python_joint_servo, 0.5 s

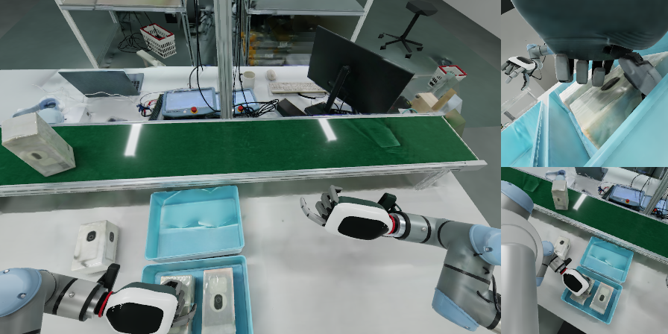R joints 40 -102 117 -146 -104 -175, 439 -209 225, 62 53 -58, -6 77 64, 92, tips 38 56 200, 45 164 207, 32 113 125, 3 132 143, -23 143 118. L joints -9 -78 -134 1 117 170, 164 204 56, 9 -27 -96, 9 -96 28, 97, tips -30 58 201, -37 170 209, -19 114 125, -3 124 104, 16 127 84. Camera 152 28 825, 55 -3 -83, 3 -100 6
right.servo_j([0.696, -1.785, 2.051, -2.546, -1.821, -3.048])
right.gripper.move(0.092)
right.move_thumb(0.038, 0.056, 0.200)
right.move_index(0.045, 0.164, 0.207)
right.move_middle(0.032, 0.113, 0.125)
right.move_ring(0.003, 0.132, 0.143)
right.move_little(-0.023, 0.143, 0.118)
left.servo_j([-0.154, -1.355, -2.341, 0.014, 2.049, 2.967])
left.gripper.move(0.097)
left.move_thumb(-0.030, 0.058, 0.201)
left.move_index(-0.037, 0.170, 0.209)
left.move_middle(-0.019, 0.114, 0.125)
left.move_ring(-0.003, 0.124, 0.104)
left.move_little(0.016, 0.127, 0.084)

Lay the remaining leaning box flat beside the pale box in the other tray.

right.gripper.move(0.096)
left.servo_j([-0.165, -1.657, -2.563, 0.817, 2.070, 3.036])
left.gripper.move(0.096)
left.move_thumb(-0.029, 0.059, 0.201)
